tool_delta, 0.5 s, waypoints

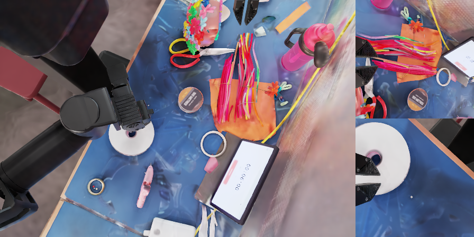R -119 808 133, 0 100 0, 94 0 34, 12. L 195 690 426, 1 82 -57, -100 0 -1, 14. Camera 875, 0 98 18, 100 0 0

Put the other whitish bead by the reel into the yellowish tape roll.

R543536512500500474501 L500500500500500500501
